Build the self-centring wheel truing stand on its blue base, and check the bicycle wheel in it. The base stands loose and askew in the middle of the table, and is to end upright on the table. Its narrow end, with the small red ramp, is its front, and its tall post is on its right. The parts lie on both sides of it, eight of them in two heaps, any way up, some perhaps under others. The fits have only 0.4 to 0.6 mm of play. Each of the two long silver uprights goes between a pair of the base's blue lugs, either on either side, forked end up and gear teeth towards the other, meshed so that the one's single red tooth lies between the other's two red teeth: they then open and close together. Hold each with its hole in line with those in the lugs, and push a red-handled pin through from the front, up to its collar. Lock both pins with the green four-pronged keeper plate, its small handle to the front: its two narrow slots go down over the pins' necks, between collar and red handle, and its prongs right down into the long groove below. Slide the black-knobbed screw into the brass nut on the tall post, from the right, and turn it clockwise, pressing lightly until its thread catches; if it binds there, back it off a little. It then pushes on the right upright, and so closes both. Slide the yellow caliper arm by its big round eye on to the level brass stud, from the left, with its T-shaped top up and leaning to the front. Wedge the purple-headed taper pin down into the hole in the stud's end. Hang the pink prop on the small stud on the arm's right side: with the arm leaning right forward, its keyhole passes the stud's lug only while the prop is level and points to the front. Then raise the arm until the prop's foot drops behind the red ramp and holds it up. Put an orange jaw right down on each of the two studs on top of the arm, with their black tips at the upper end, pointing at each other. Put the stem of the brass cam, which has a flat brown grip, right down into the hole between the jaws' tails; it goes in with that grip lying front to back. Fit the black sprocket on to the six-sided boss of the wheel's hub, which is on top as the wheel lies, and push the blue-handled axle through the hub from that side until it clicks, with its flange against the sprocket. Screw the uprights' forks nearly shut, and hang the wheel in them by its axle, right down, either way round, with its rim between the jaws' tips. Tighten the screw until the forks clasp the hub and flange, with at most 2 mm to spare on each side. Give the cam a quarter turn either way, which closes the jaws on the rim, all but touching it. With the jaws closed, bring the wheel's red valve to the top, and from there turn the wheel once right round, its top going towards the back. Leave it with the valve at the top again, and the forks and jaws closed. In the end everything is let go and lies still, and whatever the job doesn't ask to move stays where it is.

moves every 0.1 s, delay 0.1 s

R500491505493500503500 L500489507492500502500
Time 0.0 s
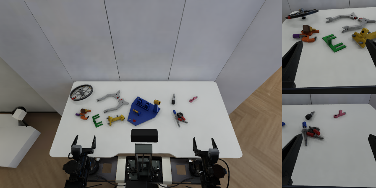C555 R583706315505501600600501495098 L417708321501505600600504499097

R500482510486501506500 L501476514485501503500
R499476517482501508500 L500470524480501504500
R500478520481501508500 L501474530478502504500
R498483524482501506500 L499481535479501503500
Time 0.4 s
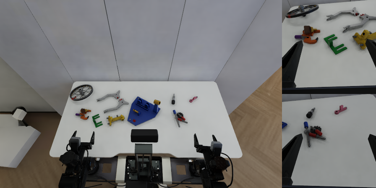C555 R584698320507520598599510491098 L417699328501525597600508497097

R493486526484498504500 L496486538480500501500
R496491521487500503500 L494493531484498500500
R493494522487499502500 L491496532486498500500
R489496525487498502500 L491498535486499499500
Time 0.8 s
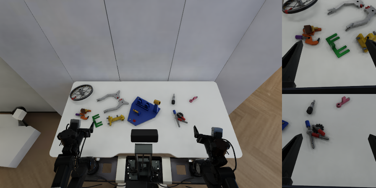C555 R583694328505537593599513490098 L415695339500545589600508496097

R486497527487496501500 L489497536487498499500
R483500528487496499500 L488504537486499498500
R481501529487496498500 L486506537487499497500
R477503529487495498500 L484508537488498497500
